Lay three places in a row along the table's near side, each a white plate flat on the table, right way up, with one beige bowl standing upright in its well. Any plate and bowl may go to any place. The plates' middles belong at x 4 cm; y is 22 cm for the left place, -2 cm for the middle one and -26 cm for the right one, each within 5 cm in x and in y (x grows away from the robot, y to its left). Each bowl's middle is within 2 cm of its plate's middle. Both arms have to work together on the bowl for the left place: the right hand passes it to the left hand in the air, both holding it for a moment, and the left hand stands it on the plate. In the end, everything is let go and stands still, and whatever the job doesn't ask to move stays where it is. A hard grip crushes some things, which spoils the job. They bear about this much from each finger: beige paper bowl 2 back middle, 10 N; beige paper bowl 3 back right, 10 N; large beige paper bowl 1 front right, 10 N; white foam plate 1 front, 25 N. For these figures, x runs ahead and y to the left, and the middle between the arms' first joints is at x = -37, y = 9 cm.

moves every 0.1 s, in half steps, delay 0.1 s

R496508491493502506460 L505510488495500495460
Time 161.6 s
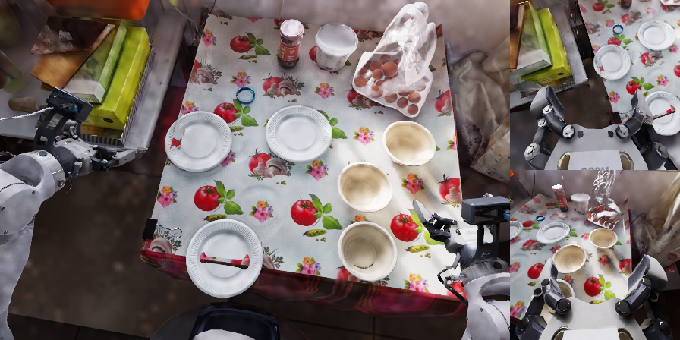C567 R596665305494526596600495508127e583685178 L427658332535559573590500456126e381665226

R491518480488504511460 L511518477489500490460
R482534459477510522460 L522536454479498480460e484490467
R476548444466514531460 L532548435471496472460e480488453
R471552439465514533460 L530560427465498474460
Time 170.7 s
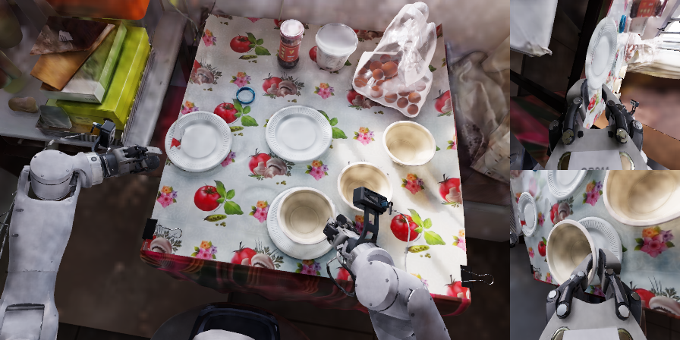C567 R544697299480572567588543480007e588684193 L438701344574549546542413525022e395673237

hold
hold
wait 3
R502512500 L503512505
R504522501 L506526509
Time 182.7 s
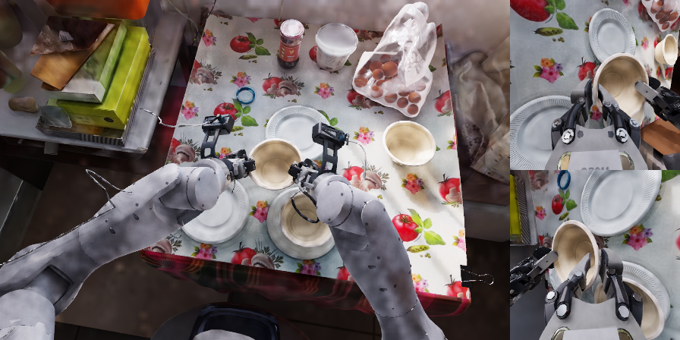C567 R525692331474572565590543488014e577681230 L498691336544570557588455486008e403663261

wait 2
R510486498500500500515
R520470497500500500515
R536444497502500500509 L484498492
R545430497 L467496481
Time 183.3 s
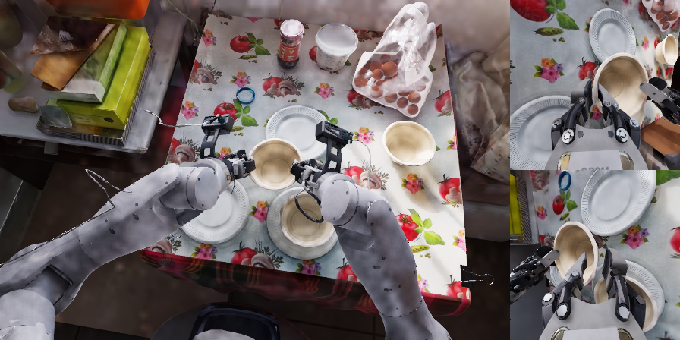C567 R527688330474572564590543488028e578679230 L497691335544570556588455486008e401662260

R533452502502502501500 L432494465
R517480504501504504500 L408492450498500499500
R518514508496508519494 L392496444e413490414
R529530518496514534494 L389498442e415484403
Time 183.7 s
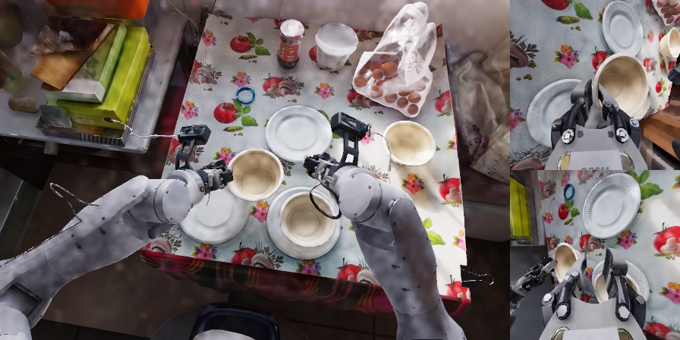C567 R532680330472571565588546487028e581677231 L483690327545570555588455486008e389660251

R538550522492520543500 L401512446
R537560524491520549500 L411518454
R537566526490522552500 L438522466499500502500
R539568524489522550500 L458522479
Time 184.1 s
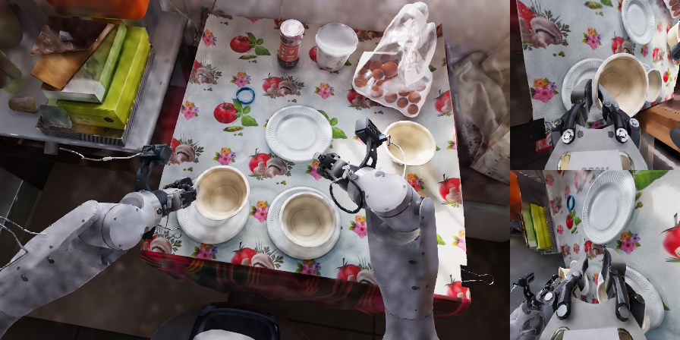C567 R538689335459563567567570476024e574685225 L464692317545570555588455486008e375656234

R534564523491520547500 L482510492
R532560523490520546500 L491502498
R525544517493514532500
R517530510496510519500 Le505510495
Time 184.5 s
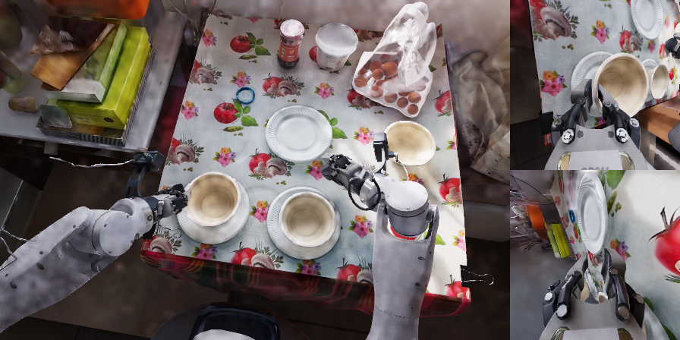C567 R544700340449552569538585464024e565689222 L460695315544571555588455487008e372653230

R507512504498506509500 Le505510497
R502506500
hold
hold
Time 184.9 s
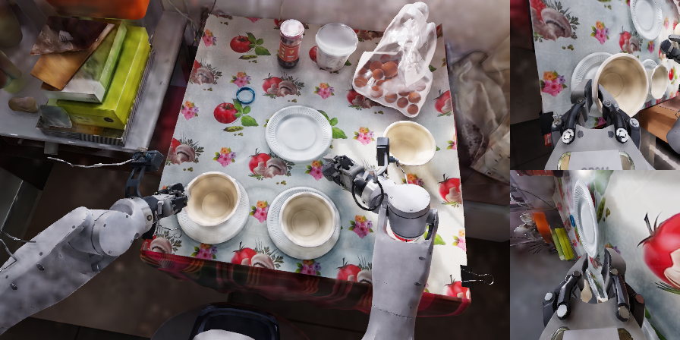C567 R545703341449549570532587462024e563689222 L460694315544571555588455487008e373654229

hold
R498512507 L499516502
R495522512 L496534501
R491532513 L494540499498498500508
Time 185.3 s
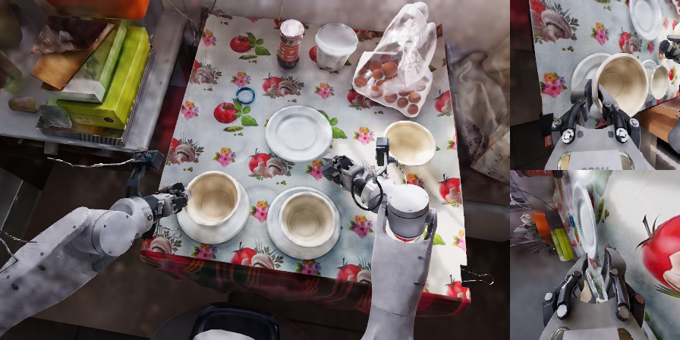C567 R545704341449549570532587462024e563689222 L460696315545570555588455486008e373655229

R487532515 L495534497498498500508
R486526518 L500518498498500500506
R484518518 L500510498
R484508520 L486482501500500500514
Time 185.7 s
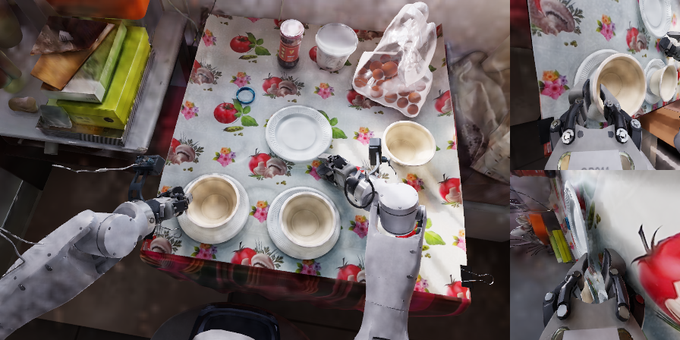C567 R543710345449549571531587462023e561689224 L460701315544571555588455487015e373655228

R482508521 L474460504500500500514
R485508516498498500494 L463442509502500500509
R487506513498498500494 L459436508
R493506506498500499489 L465450507500498502515
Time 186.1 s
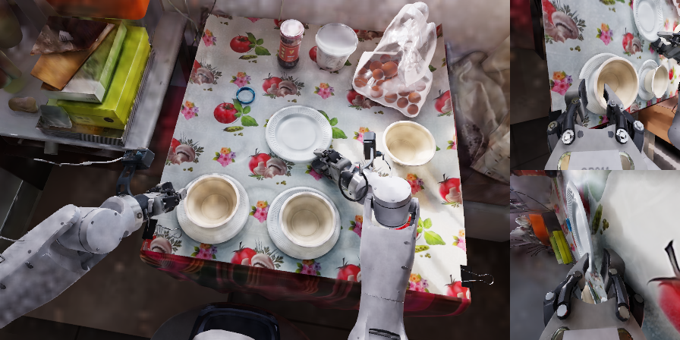C567 R540710349448549570531587462019e560687227 L455692316545571554588454487029e370651227

R496502501500500500490 L475466506500498502515
R498500500500500500492 L474470504500500500510
R500502500500500500494 L468466506
R497484505500500500495 L479478505e496494493
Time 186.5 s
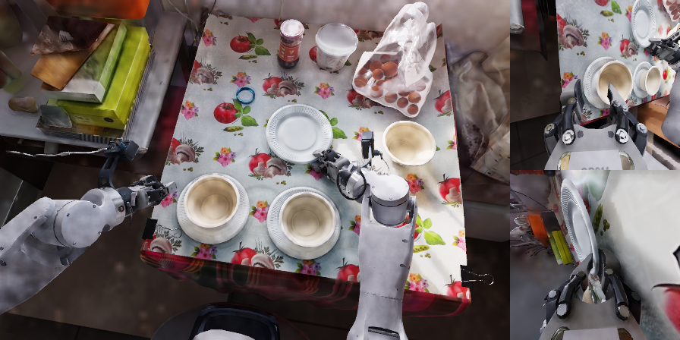C567 R539710349448549570531587462006e559687228 L449685317545571554588454487044e367645226

R494468508500500500495 L492492502e501506496
R497450505
R502440500
R526440473
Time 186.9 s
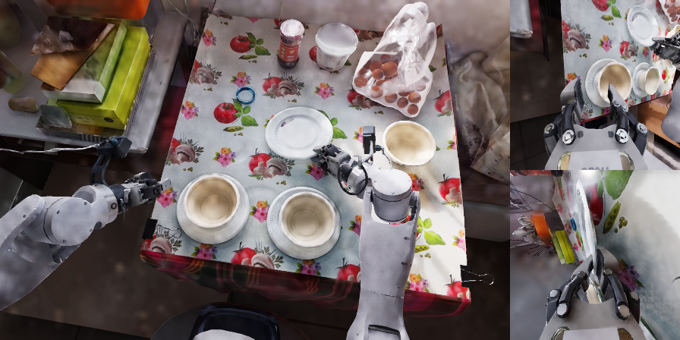C567 R538703350448549570531587462001e560686229 L448682317545571555588455487045e366644225

R550446451
R573458427501502498504
R582460412
R590464406
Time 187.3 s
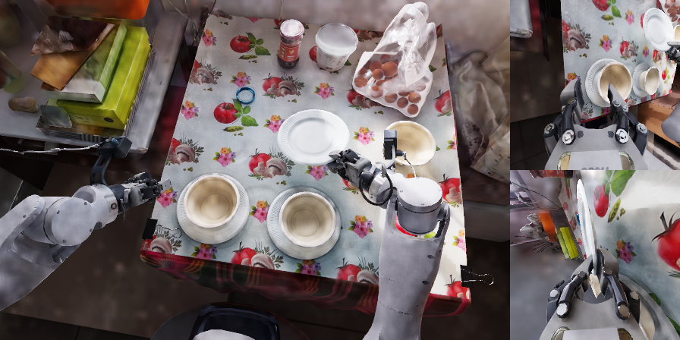C567 R548693339448549570531587462001e566688222 L448683317545571555588455487045e366645225

R592468404
R593472401
R593476401
R594484403
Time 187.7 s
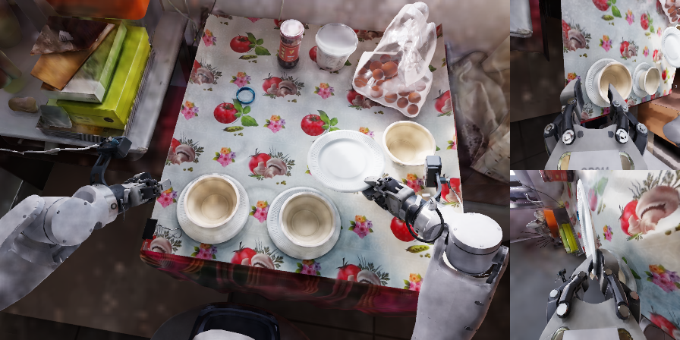C567 R566686319448549570531587463001e577689207 L447683317545571555588455487045e366645225

R593492401e562476409
R590504404e559470403
R590518406
R578530415
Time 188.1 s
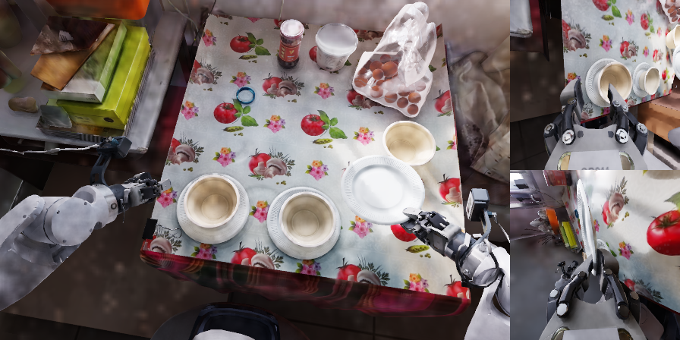C567 R583685299448548571531588463001e586685191 L447683317545571555588455487045e366645225

R572536425
R564548433e521472433
R559556438e523466435
R544556450
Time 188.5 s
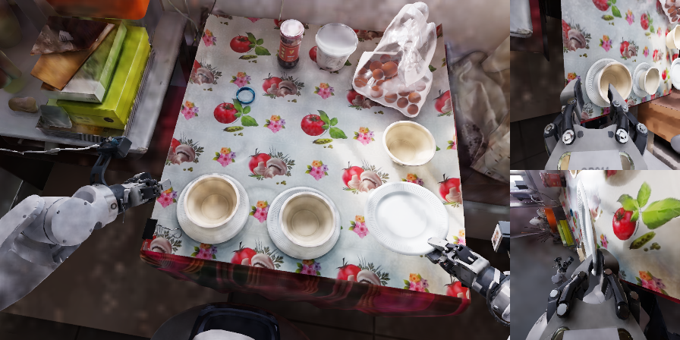C567 R597692285448548571531588464001e588682178 L447683317545571555588455487045e366645225

R527542467
R513518485e512484483
R503506495e514486488
hold
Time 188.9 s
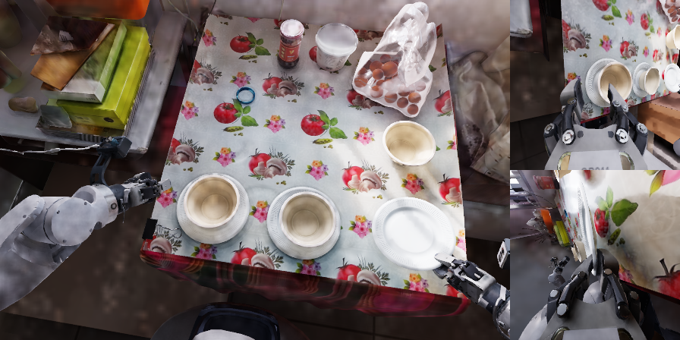C567 R602699280449549571531587462001e590679173 L447683317545571555588455487045e366645225

hold
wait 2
R500516500
R502532500
R501542498e514484488
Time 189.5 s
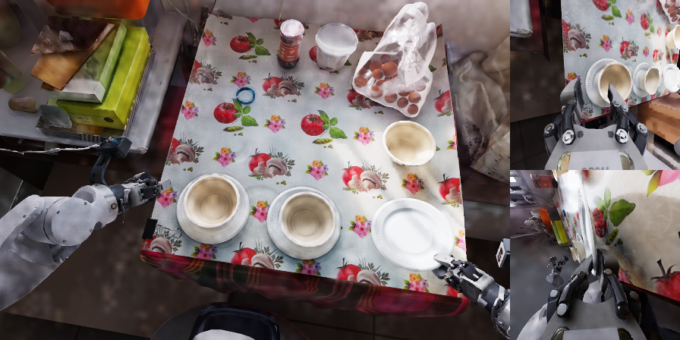C567 R602701279449549571532587463001e591678172 L447683317545571555588455487045e366645225

R500542500e518480488
R499540494496498501522
R499532496496498501522
R500516498498500500515
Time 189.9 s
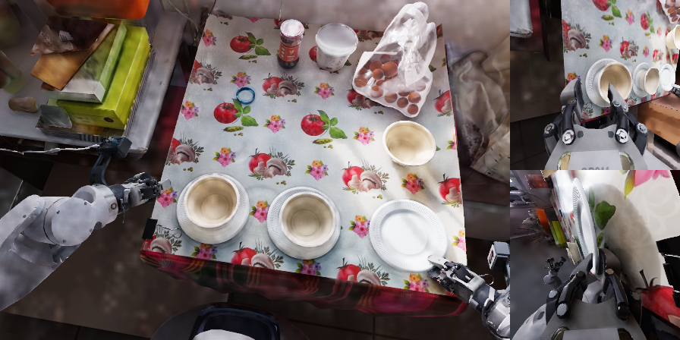C567 R602708279448549570531587462014e592676170 L447683317545571555588455487045e366645225

Re507492496
R513494487e513482485
R524490470
R531476466500500498500
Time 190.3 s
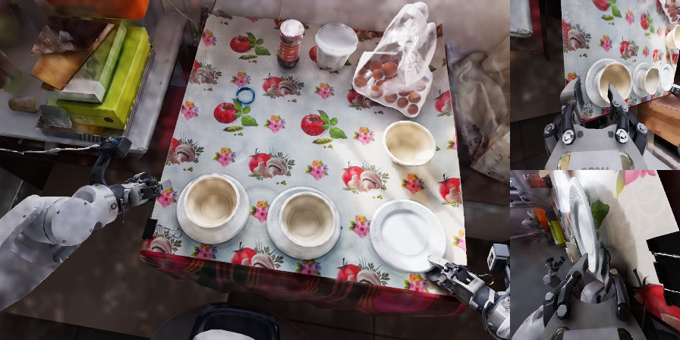C567 R603708278448549570531587462022e594674169 L447683317545571555588455487045e366645225

R530464470499500496500
R527462520501498485500e540462503
R522468567503496477500e557458531
R515480597501492471500
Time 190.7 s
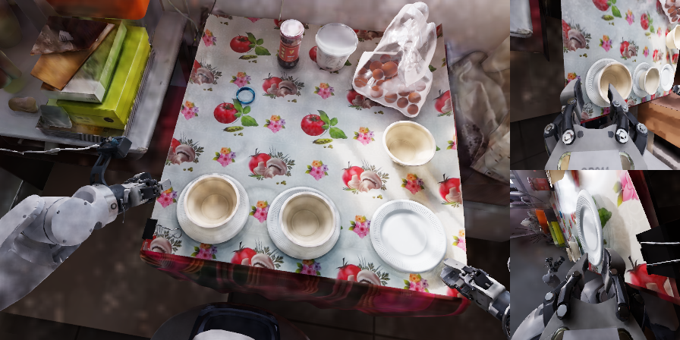C567 R609702278451552570537585463022e598669169 L447683317545571555588455487045e366645225

R513488612501494469500
R515486620502494467500
R513484620503492468500
R515484622503492468500
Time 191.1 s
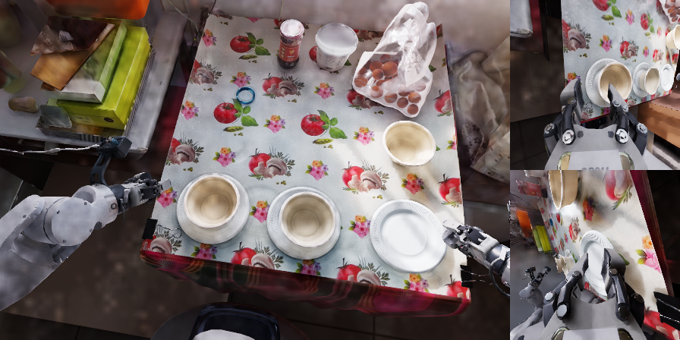C567 R612700300462562569557574465022e609663184 L447683317545571555588455487045e366645225

R516482624502494467500
R515478628503494468500
R509474630505494470500
R508474626506494472500
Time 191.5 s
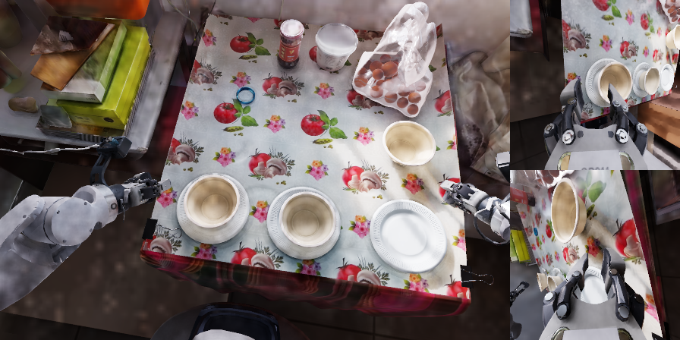C567 R617699324475569568575558469022e610660207 L447683317545571555588455487045e366645225

R506476620504494472500
R504482585502496481500
R501484557502496489500
R504494526
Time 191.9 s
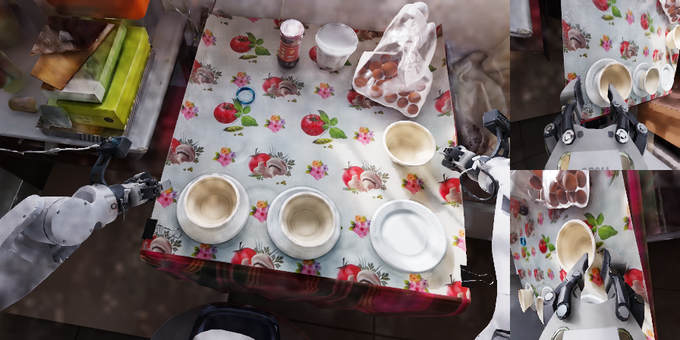C567 R618696344485572568585544473022e605658227 L447683317545571555588455487045e366645225

R498496511
hold
hold
R496500501
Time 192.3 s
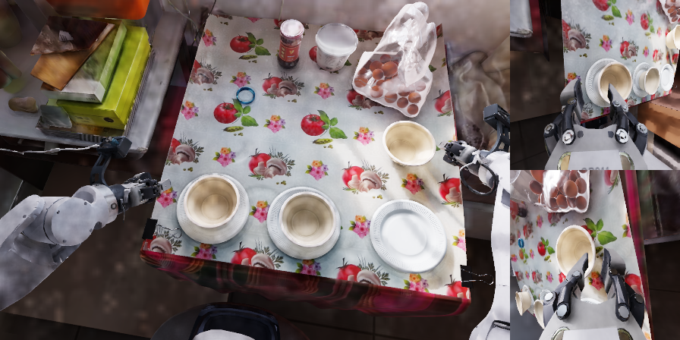C567 R619695346485572568586543473022e603656230 L447683317545571555588455487045e366645225

R496500501
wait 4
R491512504
R483526508
R479538507
R481544505
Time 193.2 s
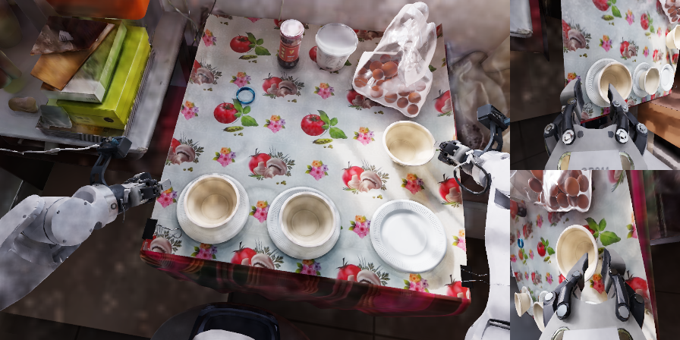C567 R616698348485571569586543473022e602657230 L447683317545571555588455487045e366645225

R486536503500500500484
R490526502500500500484
R496512501500502500491
R498506499
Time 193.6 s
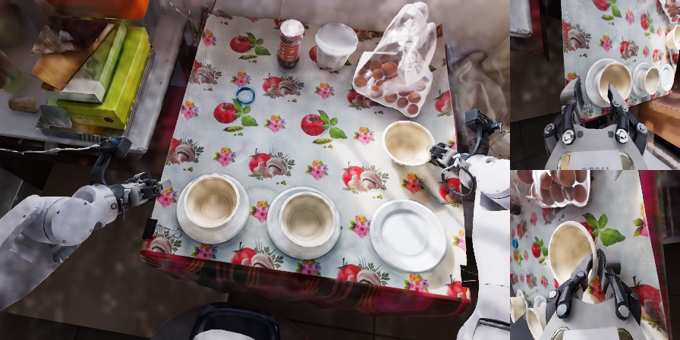C567 R614703349486571569586543473007e601660231 L447683317545571555588455487045e366645225

R497486497
R500468498
R501452477
R502446456
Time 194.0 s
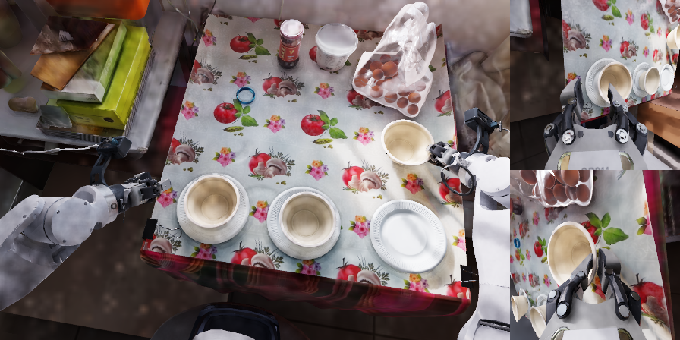C567 R613700348485571569586544473007e602660229 L447683317545571555588455487045e366645225

R495458421
R489468396
R486480376
R483486368
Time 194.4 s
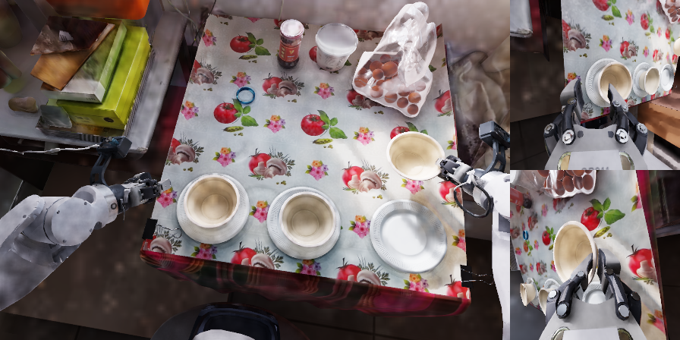C567 R611691331485571569585545473006e609659212 L447683317545571555588455487045e366645225

R482496366
R484506372
R490510416495498495500e497488420
R490520414e475524424
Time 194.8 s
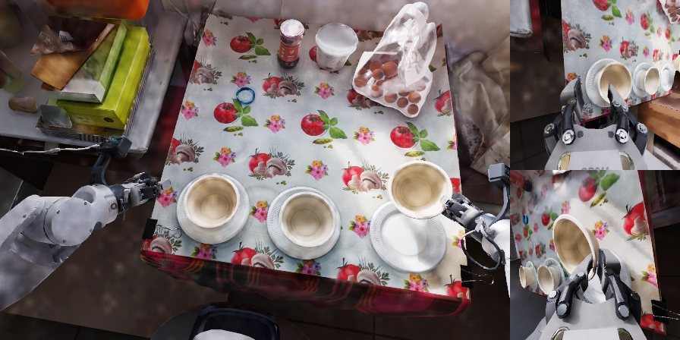C567 R608690308486571569586544473006e614654186 L447683317545571555588455487045e366645225

R486520400
R488524416
R494518448
R497508478
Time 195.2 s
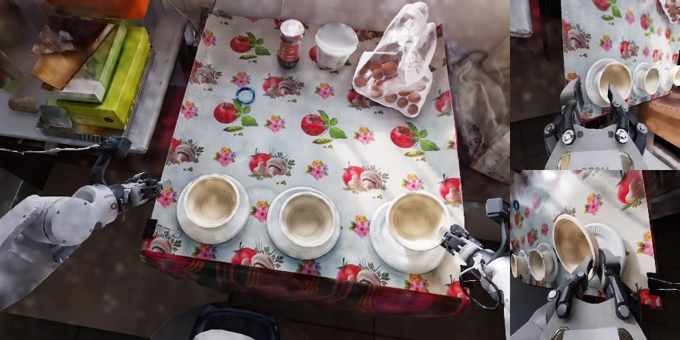C567 R606694292486572568586543473006e608659173 L447683317545571555588455487045e366645225

R500504492
hold
hold
hold
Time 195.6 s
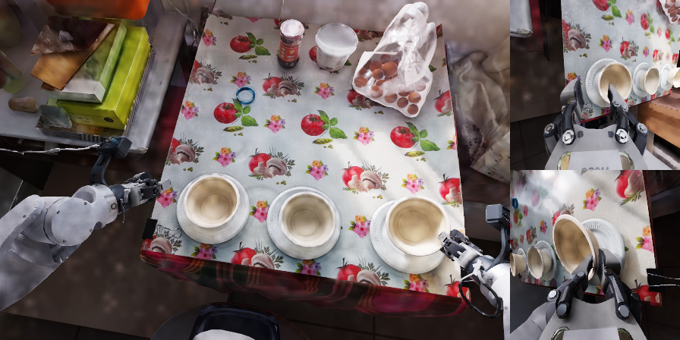C567 R605694290486572568586543473006e607660171 L447683317545571555588455487045e366645225

R501502496494500508500
R502504491485500516500
R506502490480500519500
R508502490478500522500
R508510492478500520500
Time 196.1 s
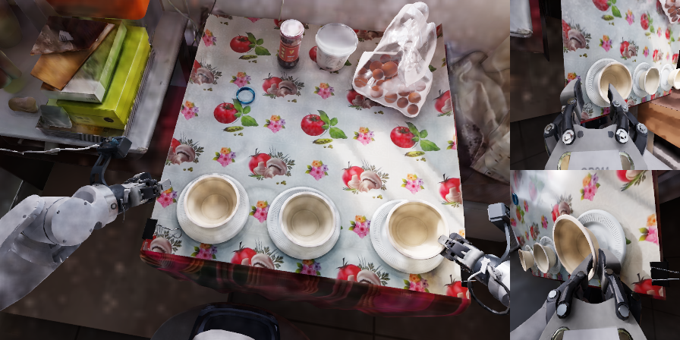C567 R605695288476576560580550468006e609658173 L447683317545571555588455487045e366645225

R509520494479502517500
R505522497488502511510
R504522501495500505510
R500512502499500502507
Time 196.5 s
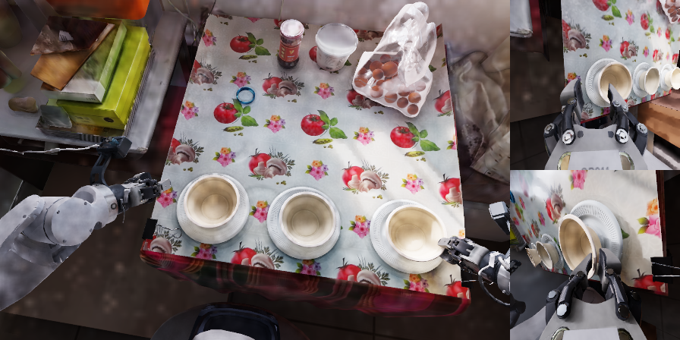C567 R606699286468580551574555462011e613654178 L447683317545571555588455487045e366645225

hold
R513478495500500500514
R524458490500500500514
R538442487500500498509
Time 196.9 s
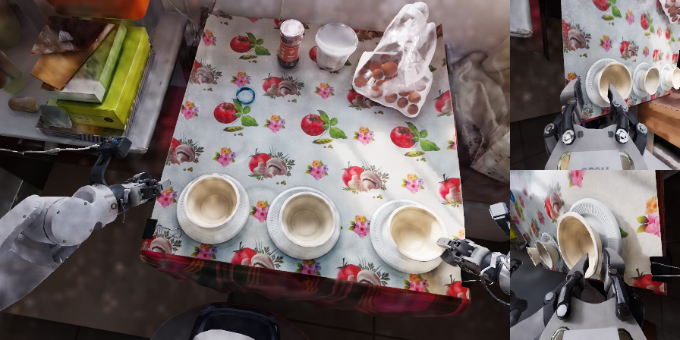C567 R607698285467580551574555461024e613654178 L447683317545571555588455487045e366645225

R541436484
R534448488502502500516
R525464492502502500515e508472492
R524468490500500500509e510468491
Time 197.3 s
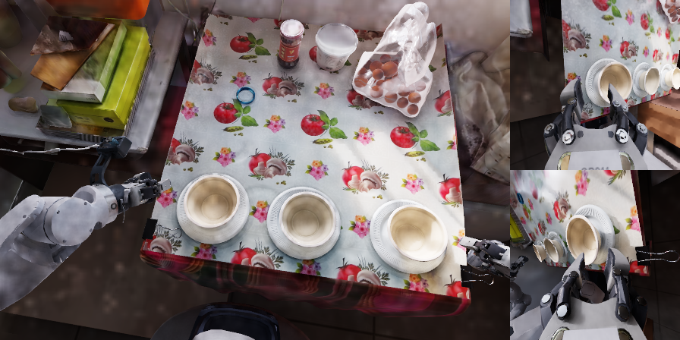C567 R613687282467579551574555462039e614651177 L447683317545571555588455487045e366645225

R530466487
R519478491
R508492500
R500498500
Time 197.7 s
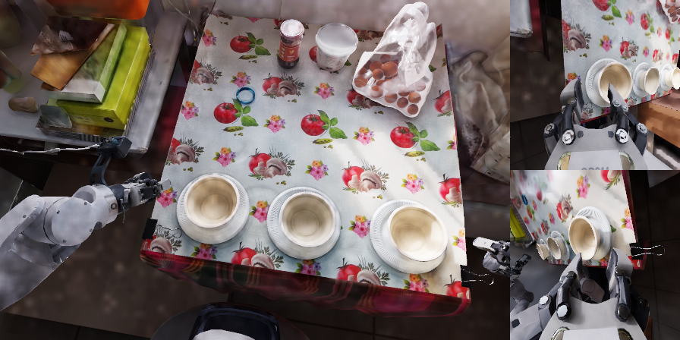C567 R617682281467580551574555461044e615648177 L447683317545571555588455487045e366645225

hold
hold
hold
hold
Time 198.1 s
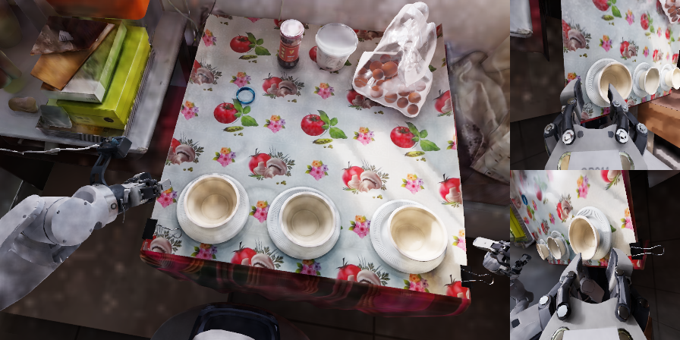C567 R617682281467580551574555461044e615648177 L447683317545571555588455487045e366645225

hold
hold
hold
hold
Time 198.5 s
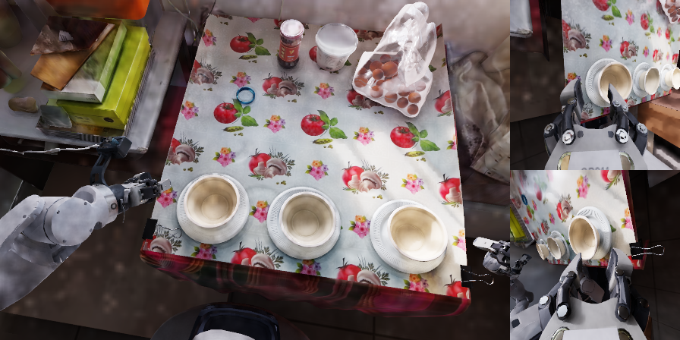C567 R617682281467580551574555461044e615647177 L447683317545571555588455487045e366645225

hold
hold
hold
hold
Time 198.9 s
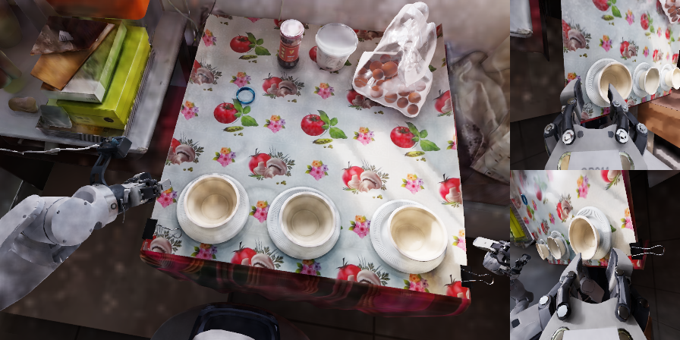C567 R617682281467580551574555461044e615647177 L447683317545571555588455487045e366645225

done
